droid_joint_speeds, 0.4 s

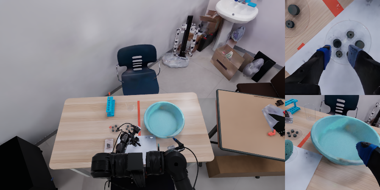R joints -64 20 11 118 5 9 28, 171 -172 225, 95 27 -18, 30 -95 12, 94. L joints -4 -5 25 84 -3 -16 65, 256 36 49, 26 -22 -94, -66 -75 0, 24. Camera -147 -27 1238, 56 -1 -83, -5 -100 -2

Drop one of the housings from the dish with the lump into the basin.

[0.00, 0.00, 0.00, 0.00, 0.00, 0.00, 0.00, 0.00, -0.03, -0.01, 0.03, -0.28, 0.04, 0.02, -0.27, 0.75]
